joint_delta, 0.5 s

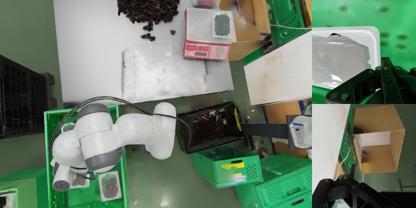R joints 3 -63 9 -161 4 126 7, 346 -446 395, 46 0 -89, 1 100 1, 88. L joints 83 33 25 -126 -66 142 66, -132 1018 -16, 31 16 -94, -94 -8 -33, 1. Camera 37 617 1165, 10 -9 -99, -1 -100 9

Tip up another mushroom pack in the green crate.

L589545442549441349572501
